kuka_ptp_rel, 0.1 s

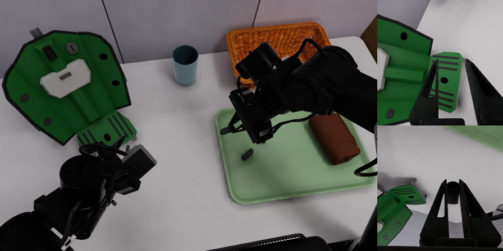R joints 32 113 -102 58 15 105, 309 -91 134, 10 36 -93, -94 -28 -21, 12. L joints -42 80 -40 -12 19 38, 287 143 168, 81 -35 -47, -58 -48 -66, 29. Camera 69 47 674, 43 -7 -90, -16 -99 0

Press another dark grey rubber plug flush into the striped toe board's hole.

R: PTP_REL {A1 1.48, A2 0.19, A3 -0.57, A4 -1.09, A5 0.08, A6 0.22}
R: GRIP(0.0)
L: PTP_REL {A1 -1.05, A2 0.56, A3 0.74, A4 -2.59, A5 -1.49, A6 -0.86}
L: GRIP(29.0)
